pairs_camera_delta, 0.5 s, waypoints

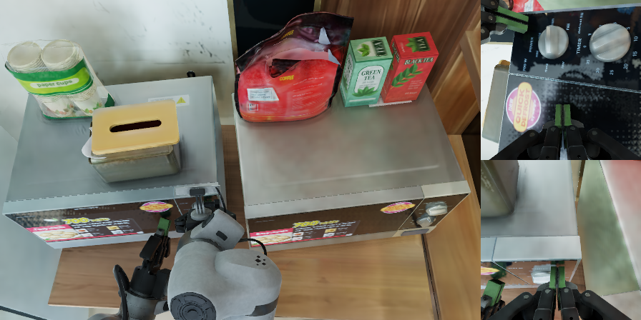R -72 105 922, -1 -34 94, 100 -10 -2, 0. L -184 156 1000, 28 -96 8, 19 14 97, 0. Camera 1122, -6 -48 -88

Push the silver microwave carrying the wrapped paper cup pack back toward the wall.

R: position x=+0 y=-3 z=+0 rotation rx=+0.1 ry=+0.0 rz=+0.0 grip=+1 | L: position x=-1 y=+1 z=+2 rotation rx=-0.4 ry=+0.3 rz=+0.1 grip=+1
